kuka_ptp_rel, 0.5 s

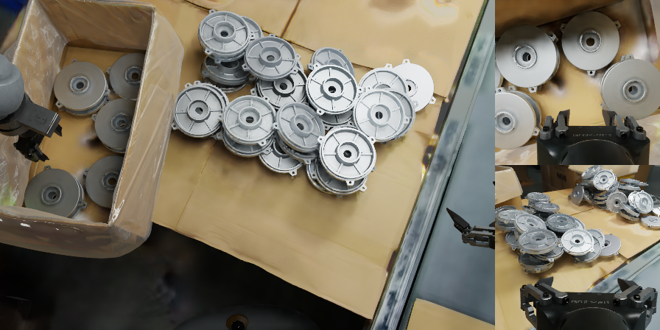R joints -109 65 85 112 15 -25 -65, 301 -467 168, 77 30 -57, 37 -93 0, 102. L joints 138 49 -62 -80 -24 -3 51, 522 324 87, 1 0 -100, -87 50 -1, 53. Camera 132 -30 1140, 27 -3 -96, -12 -99 0

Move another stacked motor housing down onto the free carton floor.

L: PTP_REL {A1 -7.46, A2 -9.30, A3 5.80, A4 -14.32, A5 5.72, A6 4.94, A7 -2.12}
L: GRIP(54.3)
